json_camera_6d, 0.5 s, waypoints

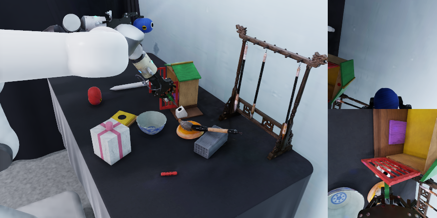R 22 -48 1023, 51 60 61, 79 -61 -6, 9. L -94 -328 1043, 93 -9 37, -1 -98 -22, 56. Camera 621, 0 -84 -54
{"right": {"position": [0.022, -0.048, 1.023], "rotation": [-0.342, -0.512, 0.788, 0.788, -0.613, -0.056], "gripper": 0.009}, "left": {"position": [-0.094, -0.328, 1.043], "rotation": [-0.379, -0.199, 0.904, -0.010, -0.976, -0.218], "gripper": 0.056}}

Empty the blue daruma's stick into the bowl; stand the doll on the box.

{"right": {"position": [0.027, -0.041, 1.028], "rotation": [-0.342, -0.511, 0.788, 0.788, -0.613, -0.056], "gripper": 0.000}, "left": {"position": [-0.094, -0.327, 1.043], "rotation": [-0.379, -0.199, 0.904, -0.010, -0.976, -0.219], "gripper": 0.046}}
